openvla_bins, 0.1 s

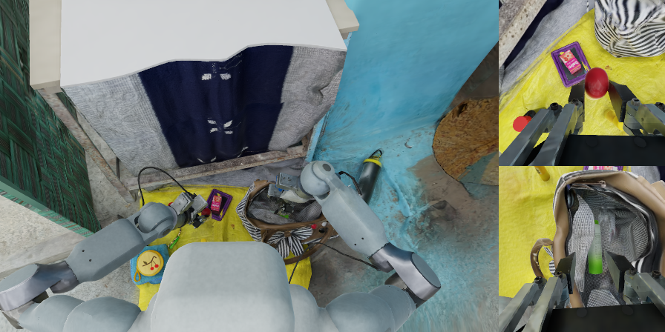R 94 146 1324, -33 38 86, 13 -89 44, 38. L -155 168 1346, 37 5 93, 68 67 -31, 27. Camera 1483, 1 -42 -91

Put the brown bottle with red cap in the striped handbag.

143 131 114 134 114 132 94 143 122 115 126 125 128 30
